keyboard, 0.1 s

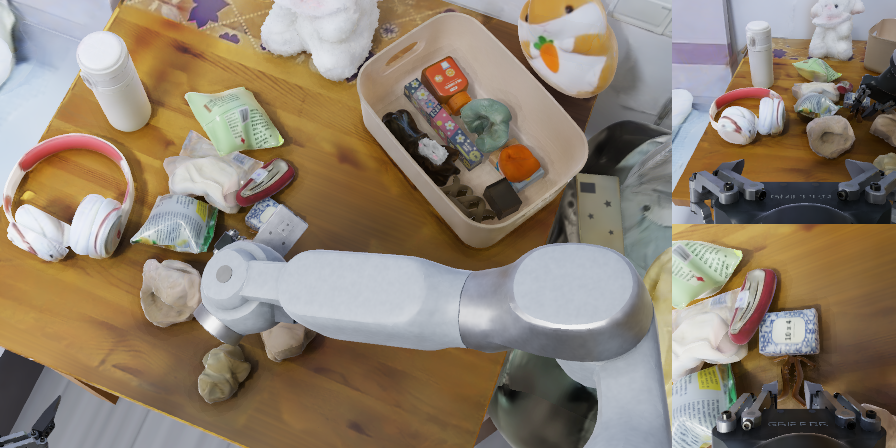R -118 1135 382, -8 90 43, 77 33 -54, 27. L -355 968 173, 24 58 78, 96 0 -29, 102. Camera 1156, 0 94 35, 100 0 0

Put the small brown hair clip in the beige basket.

R> d3 r18 w2 x27
